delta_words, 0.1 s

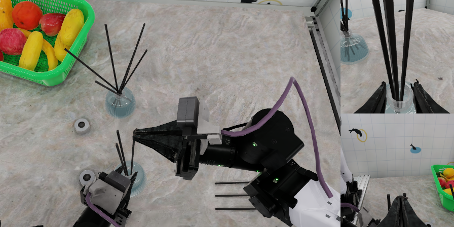R -5 440 183, -99 -2 12, 12 0 99, 3. L -33 634 175, 46 21 86, 88 1 -47, 28. Camera 708, 8 89 45, 100 -9 0

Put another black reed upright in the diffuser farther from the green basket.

R left 1 down 7 away 7 tipaway 1 tipright 1 close 2 L right 0 tipaway 0 close 10
